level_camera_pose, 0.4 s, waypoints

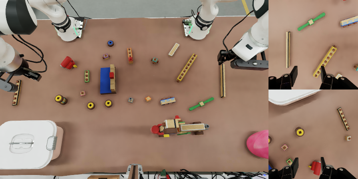R -488 572 285, -26 95 14, -88 -30 37, 51. L 424 584 350, 5 99 11, -99 4 11, 52. Camera 933, -2 94 35, 100 2 0
R378643321474595514412470537051 L606646338505599511401504511052

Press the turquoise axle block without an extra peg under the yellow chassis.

R388667318446583512446454570052 L600679364518595525408508537051
